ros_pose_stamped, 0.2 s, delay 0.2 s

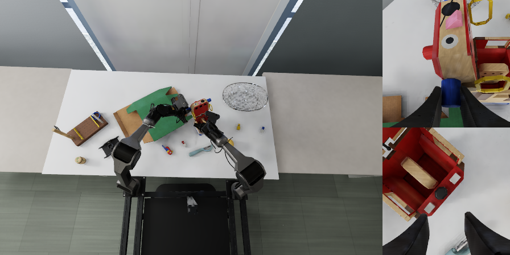R 324 -117 141, 32 -8 -94, -30 -95 -2, 37. L 428 9 170, 38 -63 -68, -87 -49 -3, 20. Camera 0 0 1108, 32 -2 -95, 3 -100 3
right_pose: {position: {x: 0.3236, y: -0.1165, z: 0.1405}, orientation: {x: 0.974, y: -0.151, z: 0.166, w: 0.017}}
right_gripper: {position: 0.0370}
left_pose: {position: {x: 0.4276, y: 0.0087, z: 0.1697}, orientation: {x: 0.789, y: -0.466, z: 0.352, w: 0.192}}
left_gripper: {position: 0.0199}

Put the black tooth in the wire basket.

right_pose: {position: {x: 0.3309, y: -0.1132, z: 0.1303}, orientation: {x: 0.974, y: -0.153, z: 0.166, w: 0.023}}
right_gripper: {position: 0.0360}
left_pose: {position: {x: 0.4270, y: 0.0138, z: 0.1638}, orientation: {x: 0.795, y: -0.461, z: 0.343, w: 0.194}}
left_gripper: {position: 0.0000}
